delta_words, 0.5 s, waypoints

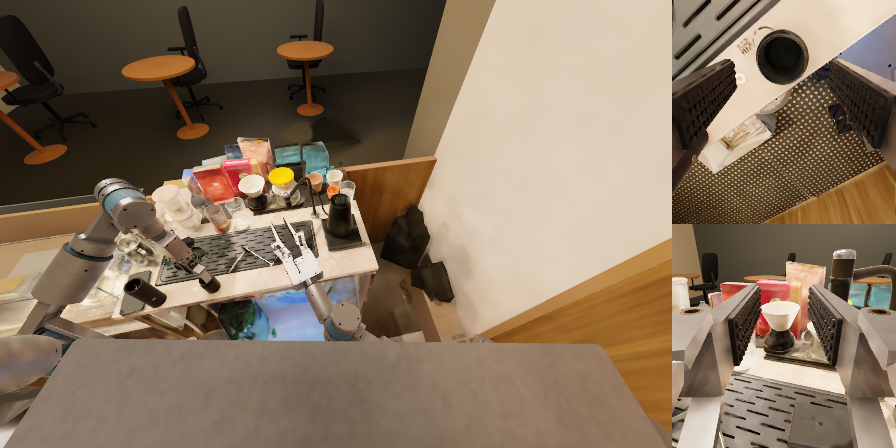R -172 551 436, -49 0 87, 87 0 49, 34. L -435 672 328, 0 100 0, 91 0 -42, 64. Base. Camera 781, 0 78 62, 100 0 0

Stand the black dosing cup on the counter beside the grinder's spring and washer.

R tipaway 0 open 1 L right 1 up 33 away 4 tipaway 1 open 2 B500500500
